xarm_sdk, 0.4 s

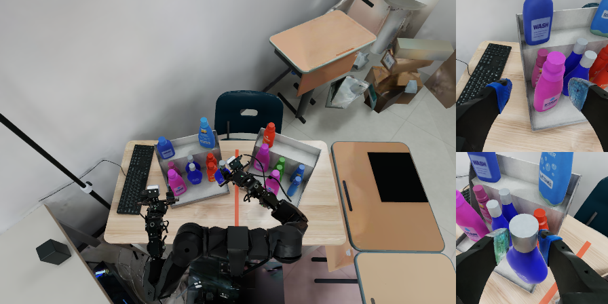R 365 67 304, 68 64 -35, 69 -73 0, 28. L 256 329 302, 93 13 -35, 14 -99 -1, 60. Camera -180 11 1345, 51 3 -86, 3 -100 -2
right.set_servo_cartesian([364.7, 66.7, 303.6, -179.6, -69.5, 43.1])
right.set_gripper_position(263)
left.set_servo_cartesian([256.5, 328.8, 302.5, -178.7, -69.7, 6.5])
left.set_gripper_position(557)

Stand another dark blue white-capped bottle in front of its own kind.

right.set_servo_cartesian([356.3, 127.6, 274.1, -179.7, -69.2, 46.0])
right.set_gripper_position(0)
left.set_servo_cartesian([256.5, 328.8, 302.5, -178.6, -69.7, 6.5])
left.set_gripper_position(558)
